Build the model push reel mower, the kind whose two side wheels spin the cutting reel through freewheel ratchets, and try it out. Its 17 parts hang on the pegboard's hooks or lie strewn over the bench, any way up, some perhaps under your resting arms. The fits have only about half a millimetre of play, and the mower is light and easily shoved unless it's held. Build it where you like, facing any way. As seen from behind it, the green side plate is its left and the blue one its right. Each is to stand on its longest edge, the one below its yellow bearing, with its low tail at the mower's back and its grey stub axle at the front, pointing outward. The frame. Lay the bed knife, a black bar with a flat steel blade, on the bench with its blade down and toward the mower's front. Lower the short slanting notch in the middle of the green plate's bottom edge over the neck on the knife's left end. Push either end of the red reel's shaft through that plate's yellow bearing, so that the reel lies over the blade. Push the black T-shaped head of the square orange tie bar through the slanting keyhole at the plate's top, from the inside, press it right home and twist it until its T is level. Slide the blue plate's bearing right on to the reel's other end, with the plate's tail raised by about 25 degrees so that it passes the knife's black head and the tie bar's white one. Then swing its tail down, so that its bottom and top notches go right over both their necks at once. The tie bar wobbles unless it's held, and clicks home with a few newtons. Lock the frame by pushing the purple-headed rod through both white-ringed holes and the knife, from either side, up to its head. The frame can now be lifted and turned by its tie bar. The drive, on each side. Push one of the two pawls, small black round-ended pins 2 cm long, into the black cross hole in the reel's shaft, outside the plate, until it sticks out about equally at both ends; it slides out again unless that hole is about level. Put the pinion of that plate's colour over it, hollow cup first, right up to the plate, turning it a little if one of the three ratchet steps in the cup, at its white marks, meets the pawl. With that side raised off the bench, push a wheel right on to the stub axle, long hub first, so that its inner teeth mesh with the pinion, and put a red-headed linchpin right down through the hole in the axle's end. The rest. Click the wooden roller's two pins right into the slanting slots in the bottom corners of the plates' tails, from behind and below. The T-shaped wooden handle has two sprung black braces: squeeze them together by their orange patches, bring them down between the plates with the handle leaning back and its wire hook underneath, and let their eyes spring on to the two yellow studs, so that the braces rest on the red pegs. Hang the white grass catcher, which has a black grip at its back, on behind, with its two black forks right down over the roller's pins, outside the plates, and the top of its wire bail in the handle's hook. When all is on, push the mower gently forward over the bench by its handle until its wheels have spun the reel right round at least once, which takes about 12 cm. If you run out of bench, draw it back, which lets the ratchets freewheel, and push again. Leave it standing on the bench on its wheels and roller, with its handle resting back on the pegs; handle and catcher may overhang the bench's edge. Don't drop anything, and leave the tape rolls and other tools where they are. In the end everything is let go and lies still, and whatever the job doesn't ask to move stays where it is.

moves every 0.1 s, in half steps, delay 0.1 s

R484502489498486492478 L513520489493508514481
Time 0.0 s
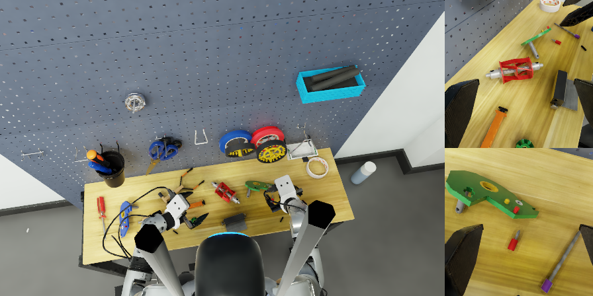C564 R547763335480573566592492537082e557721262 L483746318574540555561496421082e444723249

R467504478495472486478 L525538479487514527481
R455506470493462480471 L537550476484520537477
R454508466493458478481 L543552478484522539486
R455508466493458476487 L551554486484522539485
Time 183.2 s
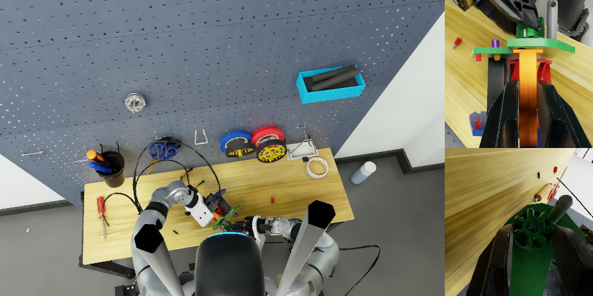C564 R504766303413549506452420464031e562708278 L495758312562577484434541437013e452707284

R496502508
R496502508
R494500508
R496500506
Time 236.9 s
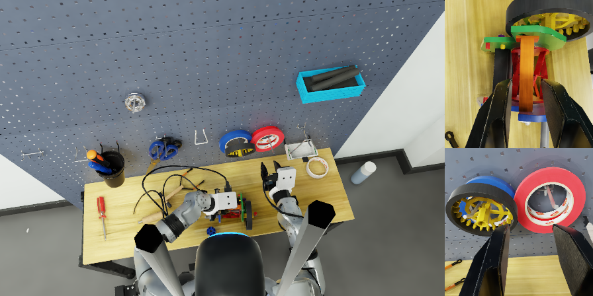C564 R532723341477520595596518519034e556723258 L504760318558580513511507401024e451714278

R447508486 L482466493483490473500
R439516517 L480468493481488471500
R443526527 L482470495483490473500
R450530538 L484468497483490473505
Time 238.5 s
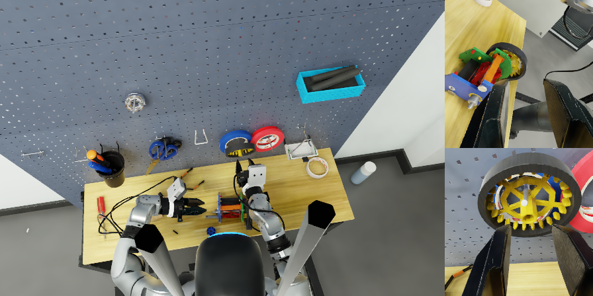C564 R516729349477518596597517520034e545725265 L486738313595530509525444421029e439713267

L472470497481488475500
L474474499483488477500
L474476497483488479500
L470474497483488477500
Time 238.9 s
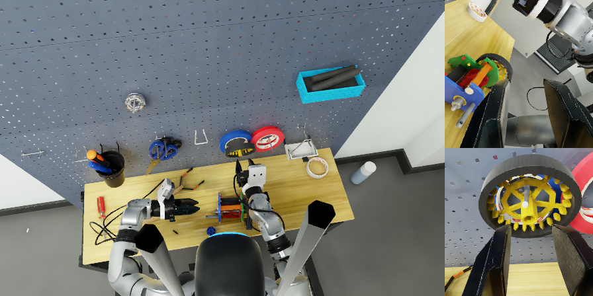C564 R516729349477518596597517520034e545725265 L482733313598516513521431430029e437713265

L480482497489492483500
L482486499491492488500e486488493
L482488497491492488500e484488491
L484488495489492487500
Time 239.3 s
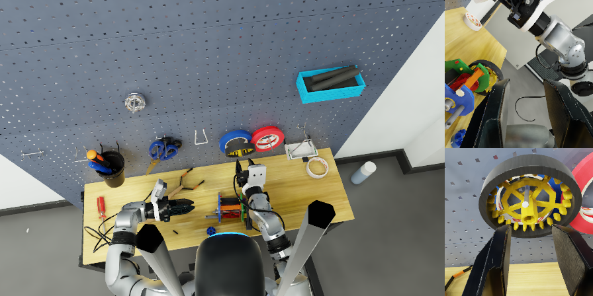C564 R516729349477518596597517520034e545725265 L478730312598507517517425437029e436712263

L486490497489492485500
L484488497489492487500
L482488499491492488500
L486490499492494492500
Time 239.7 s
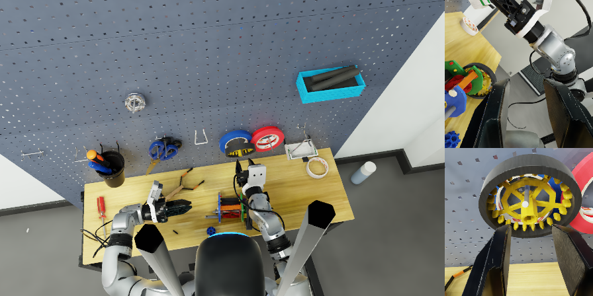C564 R516729349477518596597517520034e545725265 L477728312598501521513420442029e435711262

L490494500496496496500
L492498500
L492500500
L494500500
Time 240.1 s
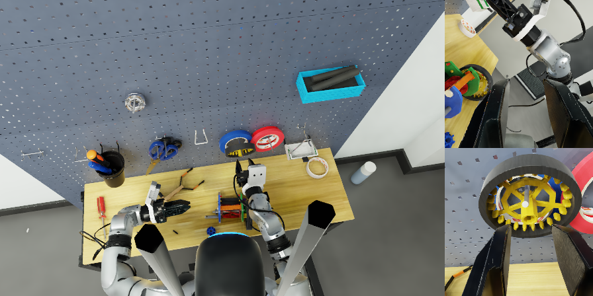C564 R516729349477518596597517520034e545725265 L476727312598500521512419443029e434711261

L494500500
L494500500
hold
hold
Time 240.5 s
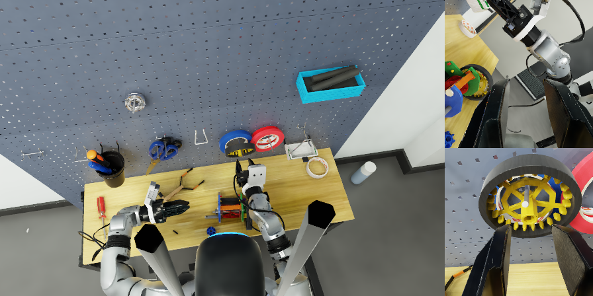C564 R516729349477518596597517520034e545725265 L476727312598500522512419443029e434711261

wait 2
R497504514
R495506524
R495508528
R501510518
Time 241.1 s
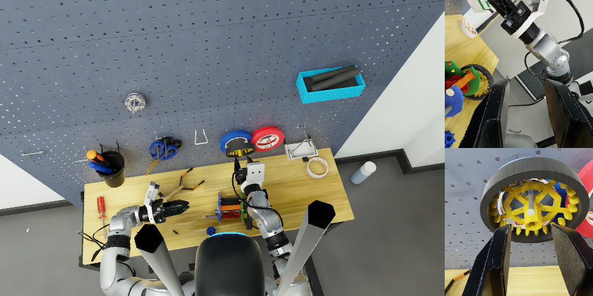C564 R514729352477518596596517521034e544724267 L476727312597500522513419443029e434711261

R501508516
R501504516
R501504518
R501504518
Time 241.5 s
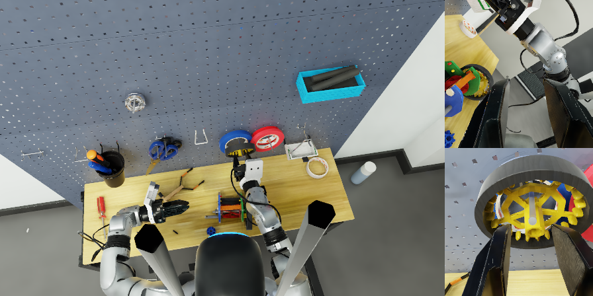C564 R514730355477518596597517520034e543723270 L476727312597500522513419443029e434711261

R501504516502500500500
R501504512
R502502510
R502500506500500502474
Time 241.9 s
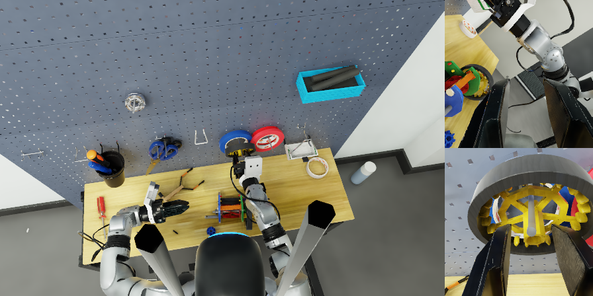C564 R514731357477518596596516521034e542723271 L476727312597500522513419443029e434711261

R502498504500500502474
R502500502500500500486
R502500502500500500493
R502500502500500500493
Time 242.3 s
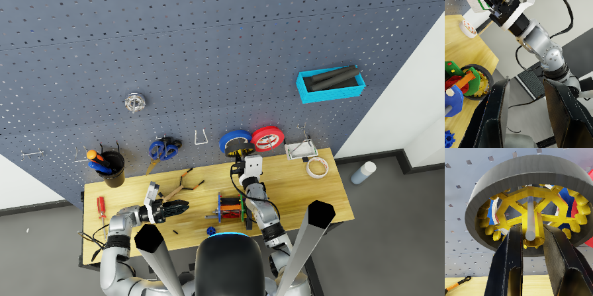C564 R514731358477518596596517520016e542723272 L476727312597500522513419443029e434711261

R502498502502500500492
hold
hold
hold
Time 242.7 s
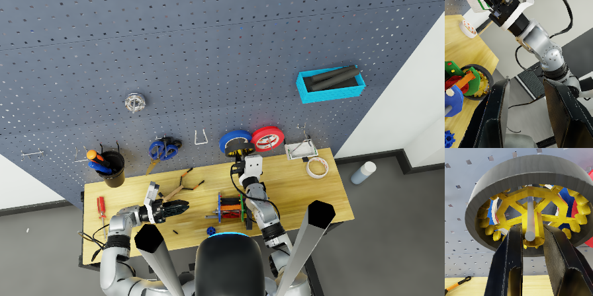C564 R514731358476518596596517521016e542723272 L476727312597500522513419443029e434711261

hold
R502494496498500500490
R502490492
R503492482492500500490
R503498472488500499490
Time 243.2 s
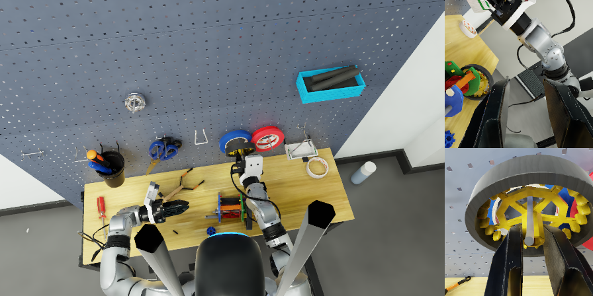C564 R514730357477518595597516521016e543723271 L476727312597500522513419443029e434711261

R503498468484500499490
R501498468480500499490
R503498470474500497490
R503500470468500497490
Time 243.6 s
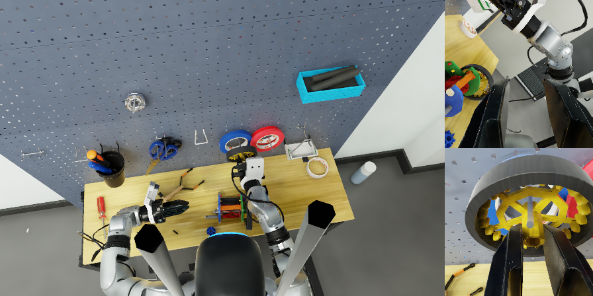C564 R515729352477527593597517519016e544723270 L476727312597500522513419443029e434711261

R503500474470500497490
R501498474476498497490
R501498474484498497490
R501496476492498500490
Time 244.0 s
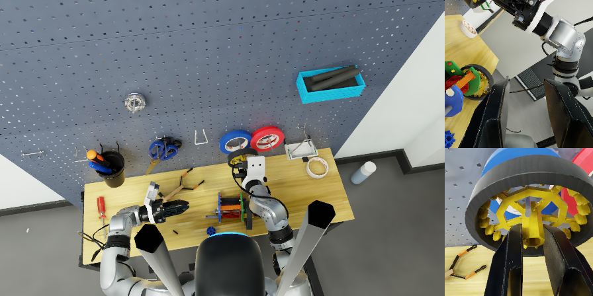C564 R516728348478543588597516516016e544722271 L476727312597500522513419443029e434711261

R501496472
R502500466500500502490
R501500470
R499500474
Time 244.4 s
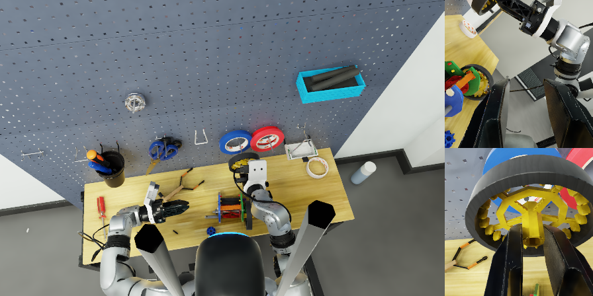C564 R517727344479543588597517516016e545723270 L476727312597500522513419443029e434711261

R497502478502498502490
R499504478
R497502480
R499500480502498500490
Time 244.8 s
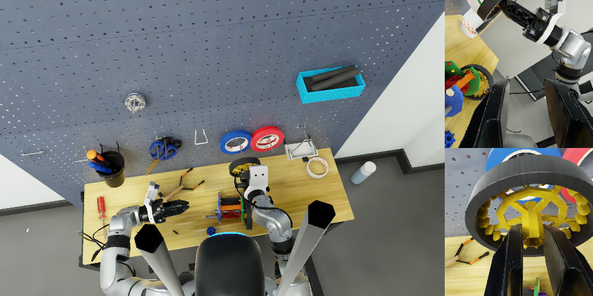C564 R517727341478541588597517516016e545724266 L476727312597500522513419443029e434711261

R501502480
R499502486
R498502492
R498506494
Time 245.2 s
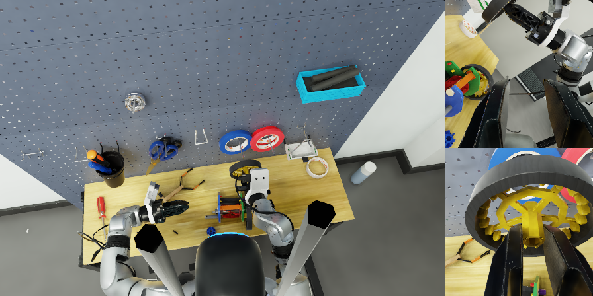C564 R517726339478540589597517517016e546725264 L476727312597500522513419443029e434711261

R498508494
R498508494
R498508494
R498506496
R498504498
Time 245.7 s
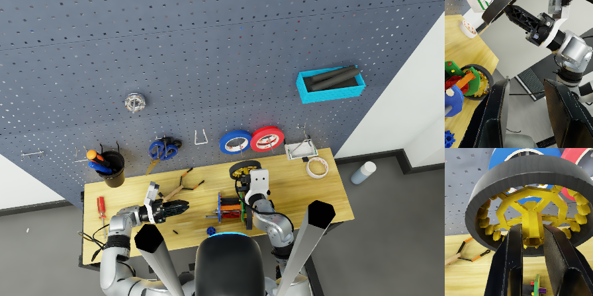C564 R517727338477540589597517517016e546725264 L476727312597500522513419443029e434711261

hold
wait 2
R487502487506486506490 L510500502
R473502477510472510490 L520500505
R465498470513462515490 L530498505
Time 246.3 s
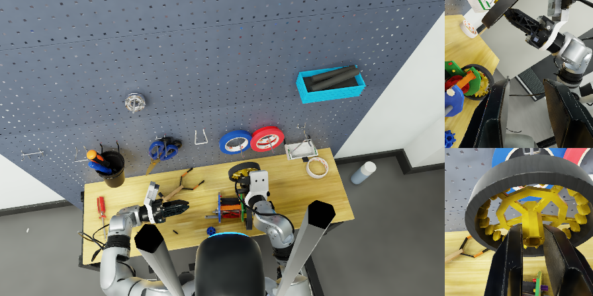C564 R516729336472540587596519522016e548725262 L476728312597500523513419443029e434711261

R457490472515458517490 L534496506
R457492470515458517490 L534494508
R459496470515460517490 L532494507
R463498470515460517490 L522494505
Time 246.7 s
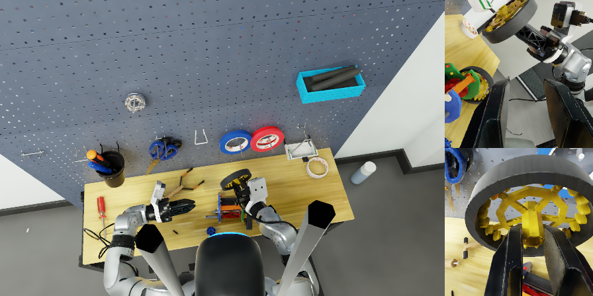C564 R509729330448531580585525546016e554724257 L480728313597501523514418444029e436713261

R465498470515460515490 L514494503
R465498470515460515490 L508494500
R465500468515460515490 L508494500
R465502468513460515490 L508494500
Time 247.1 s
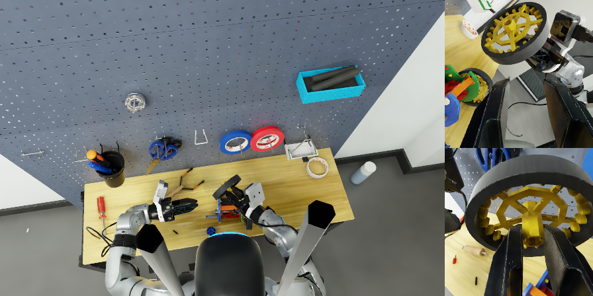C564 R501728324424517563565529570016e557723256 L482728313597501523514419444029e436713262

R467502468513460515490 L508494500
R481502481510474508490 L506496500
R483500483510478508490 L504498500
R483500483510476508490
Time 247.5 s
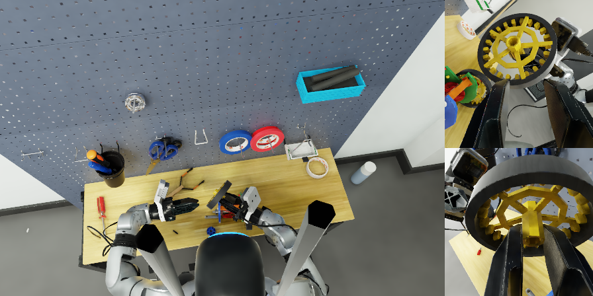C564 R496729319414508550550529582016e557723256 L483727313597500523513419443029e436713262

R481500483510476508490
R488498489508484506490
R490498492506488506490
R490498492506488506490
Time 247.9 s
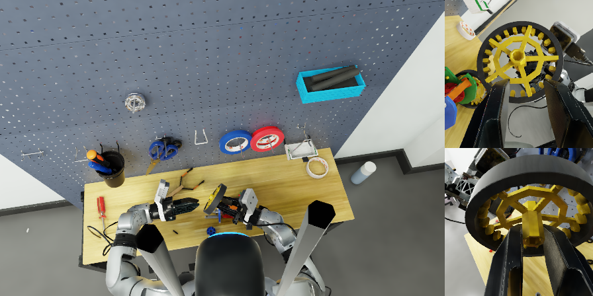C564 R493729316408503539538528588016e556723258 L483727314597500523513419443029e436713262

R488498491506486506490
R488498491506486506490
R488498491506486506490
R490498492506488504490
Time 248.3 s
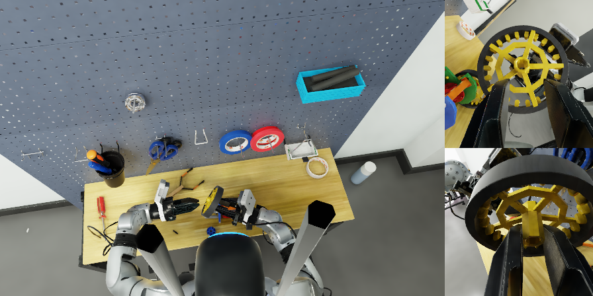C564 R491729314405499531529527592016e555723259 L483727313597500522513419443029e436713262

R496498498506494502490
hold
R500496502
R500496502
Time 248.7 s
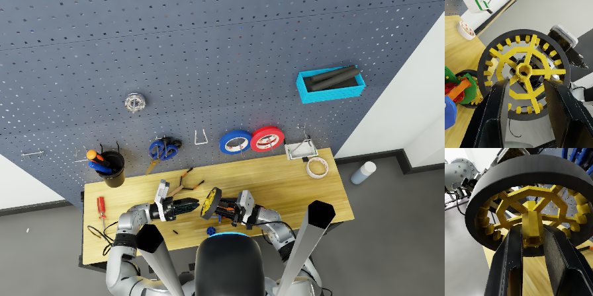C564 R490730313404497527525526593016e555723260 L483727313597500522513419443029e436713262

R500496502
R500496502
R502498504
R502498504
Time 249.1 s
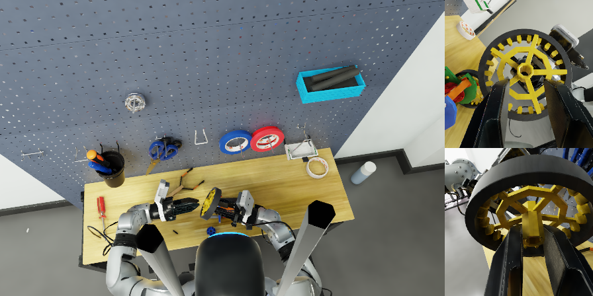C564 R490729313404496527525525593016e555723260 L483727314597500523513419443029e436713262

hold
hold
hold
L510500502
L518500505
